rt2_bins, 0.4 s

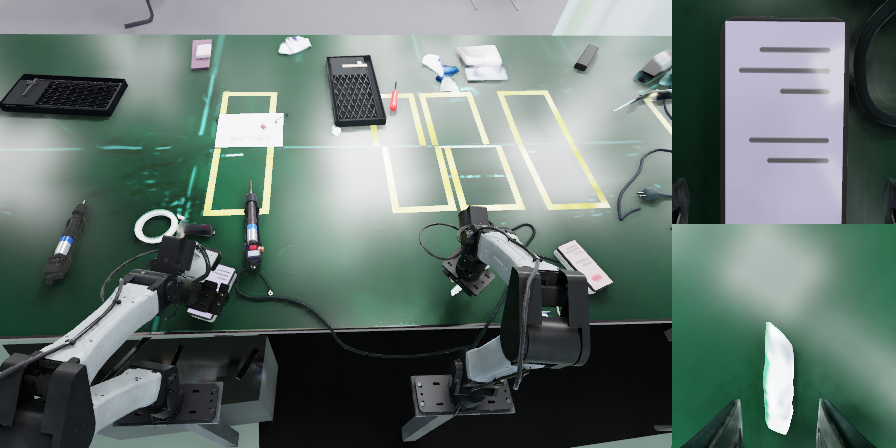R 247 -355 31, 11 -13 -99, -78 -62 -1, 37. L 229 256 47, 38 -13 -92, -31 -95 1, 93. Camera -170 -12 903, 57 -4 -82, -4 -100 2

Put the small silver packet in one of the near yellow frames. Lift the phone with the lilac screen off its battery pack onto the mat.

0 129 127 120 128 128 127 160 131 127 119 128 128 128 17
